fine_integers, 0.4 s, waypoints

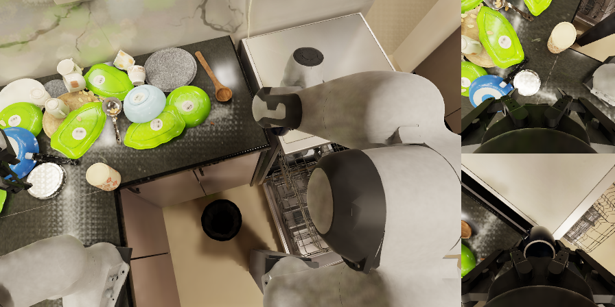R 515 -257 102, -1 -1 -100, -52 -85 1, 71. L 244 518 185, 1 0 -100, -75 -66 -1, 85. Camera 100 -106 901, 33 2 -94, 7 -100 0
51478,-25676,10222,30166,-8442,-61,7117,24431,51759,18498,-28632,12914,-198,8499

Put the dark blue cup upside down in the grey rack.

47497,-40303,9604,29921,-9463,56,3115,24409,51738,18503,-28629,12929,-212,8500
